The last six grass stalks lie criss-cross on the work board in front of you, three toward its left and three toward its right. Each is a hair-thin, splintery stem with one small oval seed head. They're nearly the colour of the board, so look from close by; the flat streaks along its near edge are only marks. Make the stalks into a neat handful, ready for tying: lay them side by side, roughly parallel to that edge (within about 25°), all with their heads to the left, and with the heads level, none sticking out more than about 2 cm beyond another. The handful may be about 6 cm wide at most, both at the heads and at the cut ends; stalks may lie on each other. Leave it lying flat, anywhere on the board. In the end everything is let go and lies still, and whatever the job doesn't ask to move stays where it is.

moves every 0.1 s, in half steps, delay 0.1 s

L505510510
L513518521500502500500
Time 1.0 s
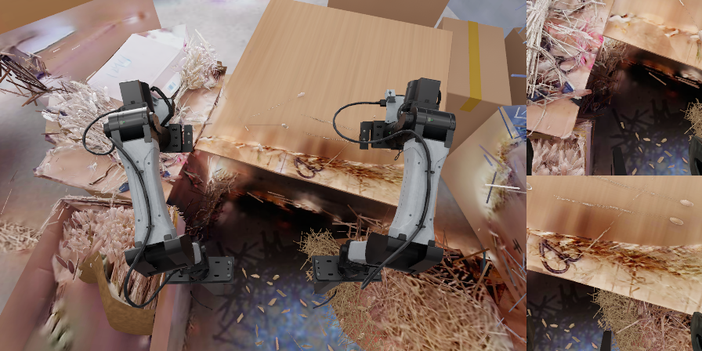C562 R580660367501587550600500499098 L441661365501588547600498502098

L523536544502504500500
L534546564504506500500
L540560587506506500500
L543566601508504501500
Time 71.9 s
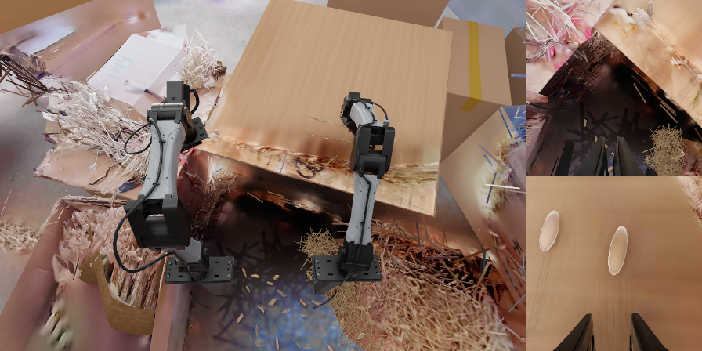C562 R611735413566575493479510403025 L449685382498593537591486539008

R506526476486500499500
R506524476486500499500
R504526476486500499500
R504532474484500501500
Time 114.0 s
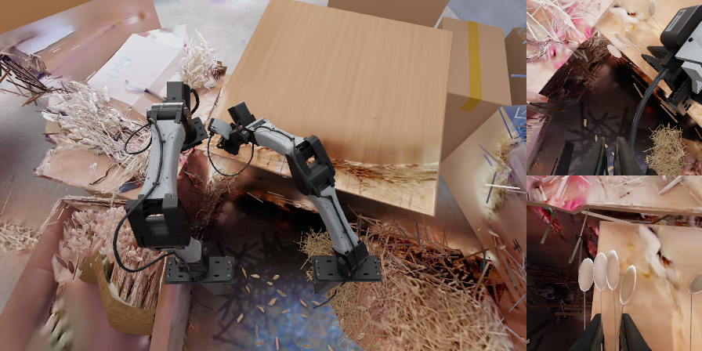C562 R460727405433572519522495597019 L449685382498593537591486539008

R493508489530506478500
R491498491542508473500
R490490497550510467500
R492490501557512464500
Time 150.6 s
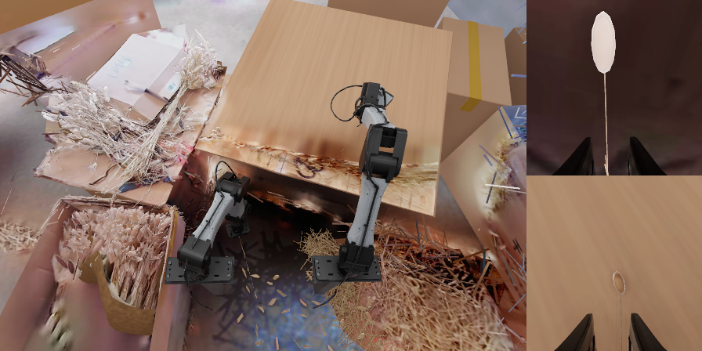C562 R613728444547571552572503431024 L474854360501600500595499530024

L491512507
L492514505
L492514503
L492512505
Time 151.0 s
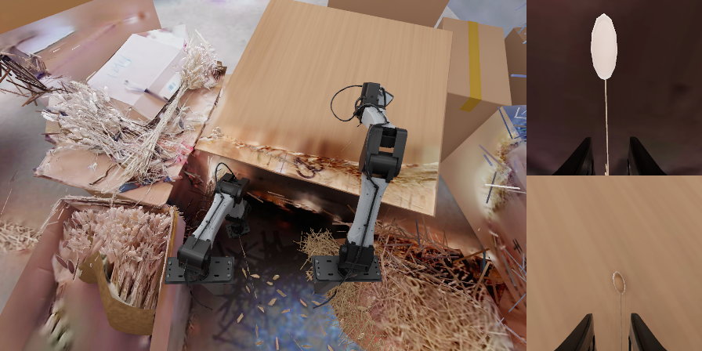C562 R613728444547571552572503431024 L474856361501600500596499530024

L492512505
L492514505
L493512510
L491514507
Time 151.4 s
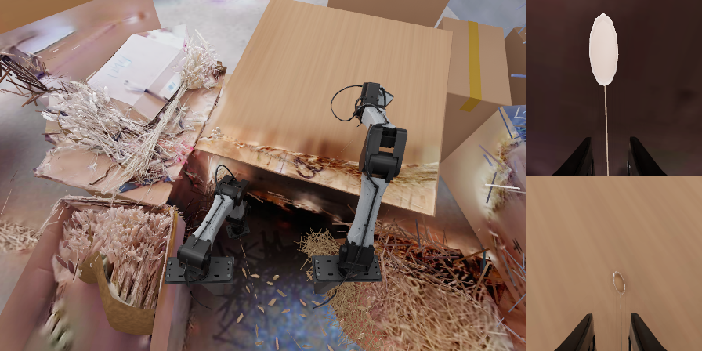C562 R613728444547571552572503431024 L474859360501600500596499530024

L492514505
L491512507
L492512505
L492514505
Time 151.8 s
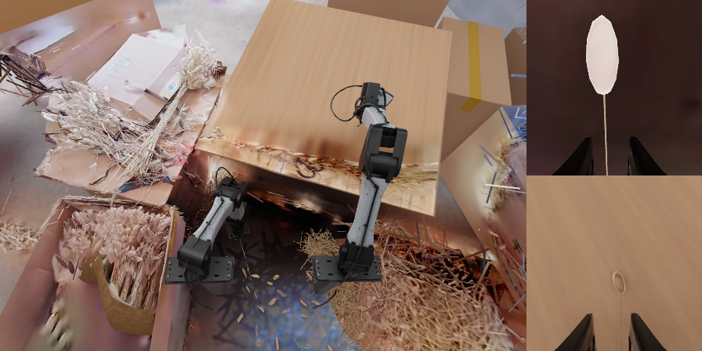C562 R613728444547571552572503431024 L473861360501600499596500530024

L493512508
L492514505
L500500500
L500500500500500500500
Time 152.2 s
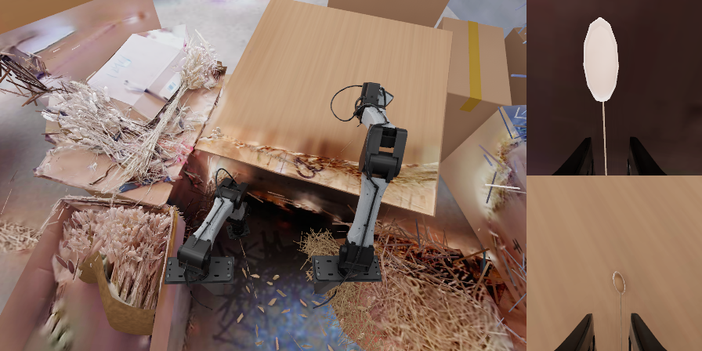C562 R613728444547571552572503431024 L474862361500600498596500530024

L498498500
L498496506
L498494502
L498492506
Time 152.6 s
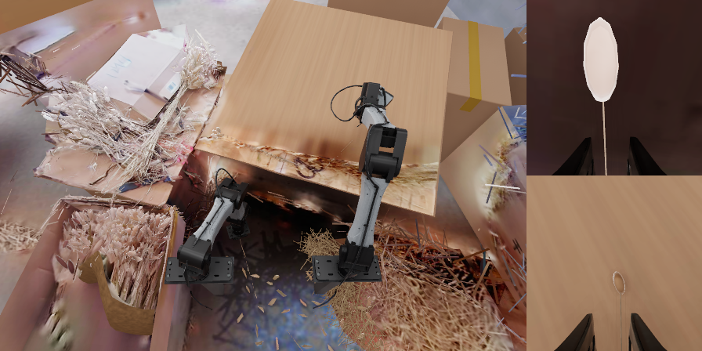C562 R613728444547571552572503431024 L474862361501600499596500530024

L498490506
L498488506
L501488510
L503488518
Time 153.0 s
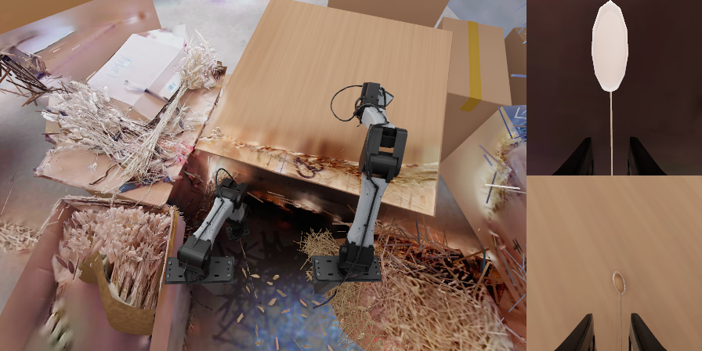C562 R613728444547571552572503431024 L473862358500600498596500530024

L504488522
L502490522
L504488522504500498493
L502488522504500498493
L504488522504500498487
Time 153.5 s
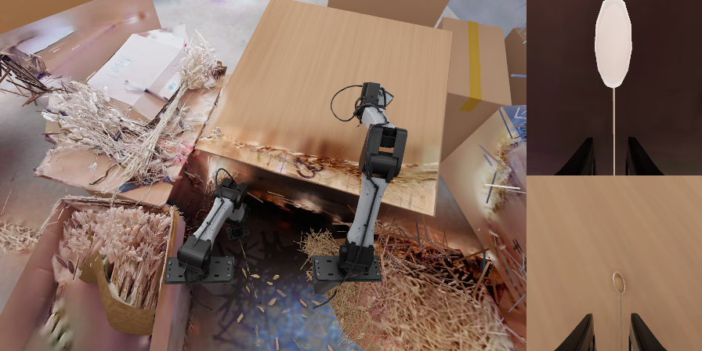C562 R613728444547571552572503431024 L473862358500600498596500530018

L504488526504500498489
L506488528504500498492
L506488528504500498495
L506488524
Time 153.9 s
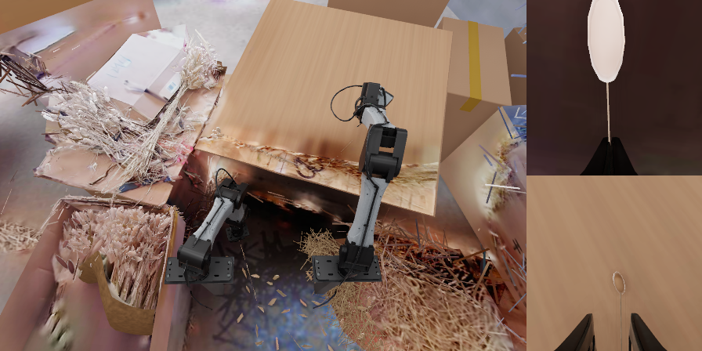C562 R613728444547571552572503431024 L473862358500600497596501530001

L504488524
L504488524
L504488524
L504488524
L504490524
L506478526
L506466524
L506436528504496498500
L509412539508494499500
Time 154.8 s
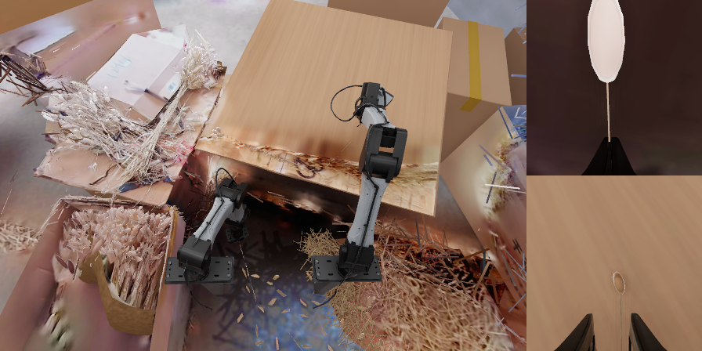C562 R613728444547571552572503431024 L471860354499600493595503530001

L514396557512486497500
L519394572518480495500
L519406572518478495500
L514416557516478497500
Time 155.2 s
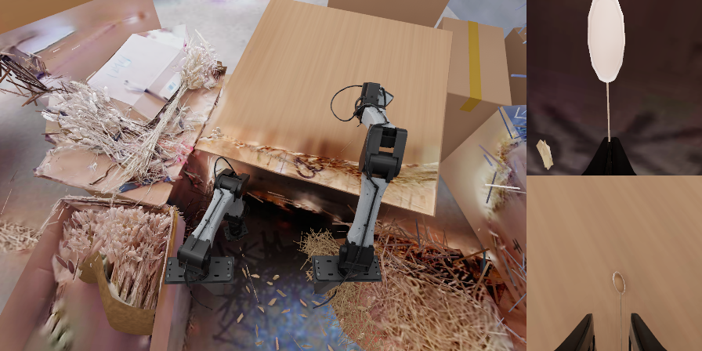C562 R613728444547571552572503431024 L472845355499600494593503536001

L511446547512484497500
L509466541510488497500
L509482541510494497500
L509484539510496497500
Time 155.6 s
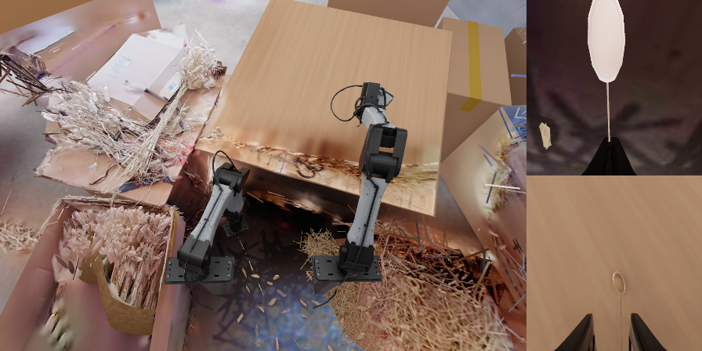C562 R613728444547571552572503431024 L472840356499600495591503541001

L509484539510498497500
L509484539510498497500
L507484537510498499500
L507484537508498499500
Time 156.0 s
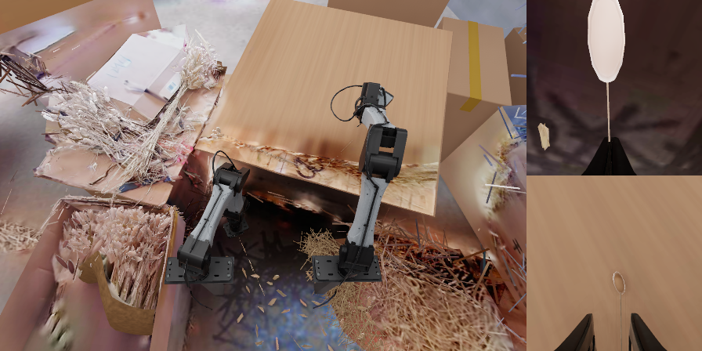C562 R613728444547571552572503431024 L472840357500600496591502542001

L507484537508498499500
L507484537508498499500
L507484537508498499500
L507484537508498499500
L507484537508498499500
L507484537508498499500
L508484535508498499500
L506486528506500498500
L503492516
